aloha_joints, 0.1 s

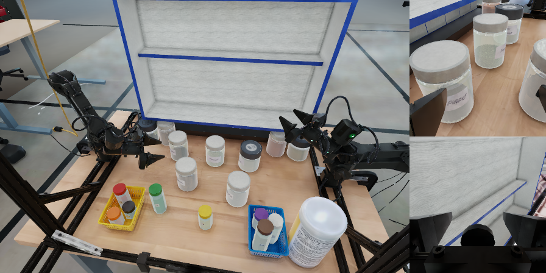R joints 10 0 -2 22 53 -11, 107 -273 248, 68 70 21, -72 69 8, 80. L joints -33 55 7 15 -53 -28, -6 200 121, 41 -85 -33, -90 -43 0, 79. Camera -604 -89 740, 74 14 -66, 16 -99 -2
[-0.573, 0.964, 0.126, 0.262, -0.931, -0.484, 0.99, 0.176, 0.004, -0.042, 0.386, 0.922, -0.186, 1.00]

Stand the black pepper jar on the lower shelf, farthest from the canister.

[-0.542, 1.050, 0.164, 0.216, -0.949, -0.576, 0.99, 0.176, 0.004, -0.042, 0.386, 0.922, -0.186, 1.00]
